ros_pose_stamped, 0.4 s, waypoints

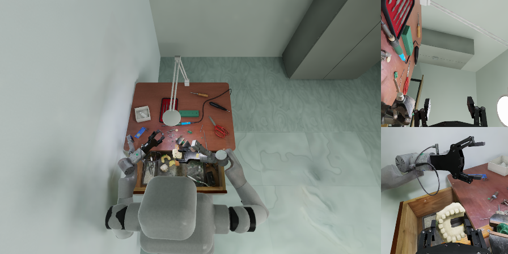R 323 26 116, 15 94 -30, 96 -21 -18, 52. L 430 142 165, 73 -68 4, 14 21 97, 69. Camera 25 -49 1140, 43 1 -90, 1 -100 -1
right_pose: {position: {x: 0.3227, y: 0.0260, z: 0.1165}, orientation: {x: -0.661, y: -0.463, z: -0.411, w: 0.424}}
right_gripper: {position: 0.0516}
left_pose: {position: {x: 0.4304, y: 0.1420, z: 0.1654}, orientation: {x: 0.597, y: 0.353, z: 0.202, w: 0.692}}
left_gripper: {position: 0.0685}

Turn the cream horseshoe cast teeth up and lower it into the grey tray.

right_pose: {position: {x: 0.2348, y: 0.0185, z: 0.0155}, orientation: {x: -0.704, y: -0.548, z: -0.312, w: 0.325}}
right_gripper: {position: 0.0109}
left_pose: {position: {x: 0.4304, y: 0.1419, z: 0.1655}, orientation: {x: 0.598, y: 0.352, z: 0.202, w: 0.691}}
left_gripper: {position: 0.0700}
